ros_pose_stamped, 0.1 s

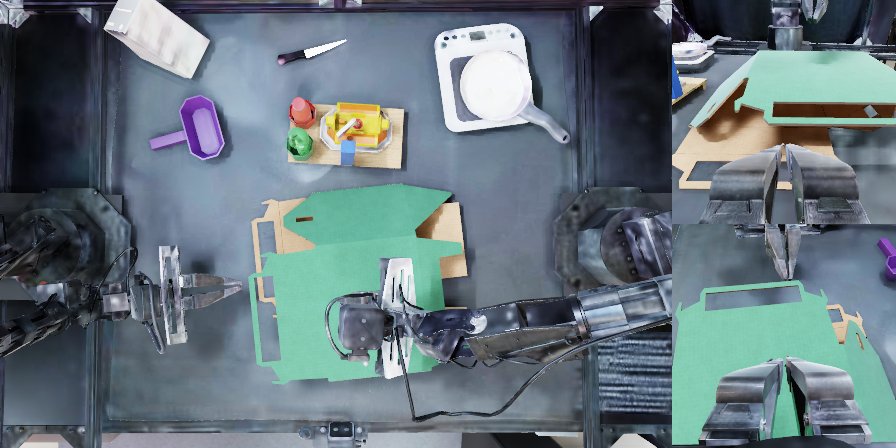R -81 -4 157, 8 70 -71, 100 -5 6, 0. L -62 172 70, 10 -98 -19, -99 -10 1, 0. Camera 2 4 852, 4 1 -100, 0 -100 -1
right_pose: {position: {x: -0.0814, y: -0.0043, z: 0.1568}, orientation: {x: -0.664, y: -0.645, z: -0.292, w: 0.241}}
right_gripper: {position: 0.0000}
left_pose: {position: {x: -0.0624, y: 0.1720, z: 0.0705}, orientation: {x: 0.576, y: -0.514, z: 0.470, w: 0.428}}
left_gripper: {position: 0.0000}

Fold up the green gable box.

right_pose: {position: {x: -0.0942, y: -0.0086, z: 0.1477}, orientation: {x: -0.643, y: -0.674, z: -0.253, w: 0.261}}
left_pose: {position: {x: -0.0624, y: 0.1717, z: 0.0704}, orientation: {x: 0.576, y: -0.515, z: 0.470, w: 0.428}}
